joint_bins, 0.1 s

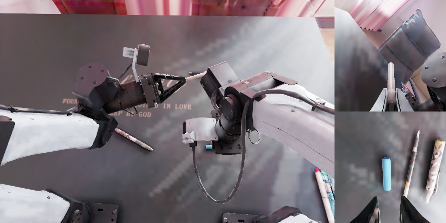R joints 28 84 51 -57 0 -67, 206 -124 60, 0 -1 -100, 100 9 0, 22. L joints -19 95 27 67 50 -48, 312 -9 179, 37 -93 -1, -61 -25 75, 9. Camera 59 -11 557, 41 6 -91, 7 -100 -3

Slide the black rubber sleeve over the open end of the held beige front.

128 128 128 128 128 128 61 128 128 128 128 128 128 0
